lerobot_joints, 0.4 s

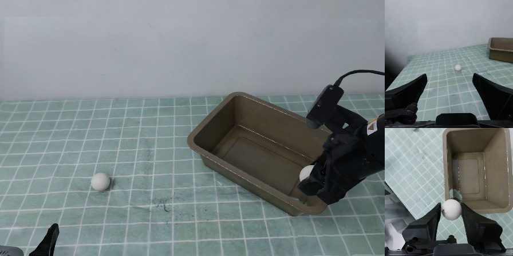R joints 18 75 -54 14 56 -40, 253 -167 166, 22 28 -93, 78 -62 0, 39. L joints -3 0 0 -4 23 8, 177 287 155, 95 -4 -31, -8 -99 -11, 100. Camera 10 21 547, 68 1 -73, 0 -100 -2
{"right_j1.pos": 18.0, "right_j2.pos": 75.2, "right_j3.pos": -53.5, "right_j4.pos": 14.2, "right_j5.pos": 55.8, "right_j6.pos": -39.6, "right_grip.pos": 39, "left_j1.pos": -2.5, "left_j2.pos": 0.0, "left_j3.pos": 0.2, "left_j4.pos": -4.3, "left_j5.pos": 23.1, "left_j6.pos": 8.4, "left_grip.pos": 100}

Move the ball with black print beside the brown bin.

{"right_j1.pos": 5.0, "right_j2.pos": 71.7, "right_j3.pos": -46.0, "right_j4.pos": 16.9, "right_j5.pos": 54.9, "right_j6.pos": -53.0, "right_grip.pos": 35, "left_j1.pos": -2.5, "left_j2.pos": 0.0, "left_j3.pos": 0.2, "left_j4.pos": -4.3, "left_j5.pos": 23.1, "left_j6.pos": 8.4, "left_grip.pos": 100}
